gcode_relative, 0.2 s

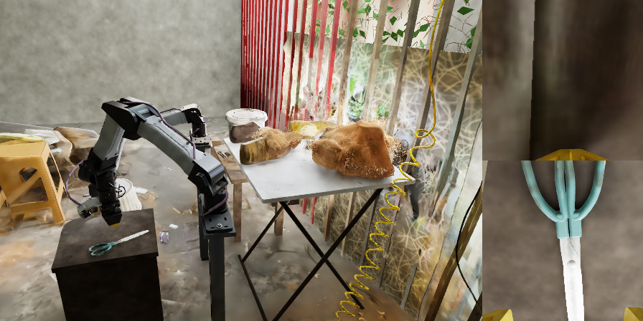R -346 -36 504, -3 0 -100, -38 92 1, 50. L -410 188 372, -4 -93 -38, -13 38 -92, 0. Camera -82 -1117 1191, 17 90 -40, 98 -18 1

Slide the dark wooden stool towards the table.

T1 G91 G1 X0.3 Y0.0 Z0.4 A0.1 B0.0 C-0.1 S49.1
T2 G91 G1 X-8.0 Y13.3 Z4.4 A0.8 B1.3 C-0.9 S0.0
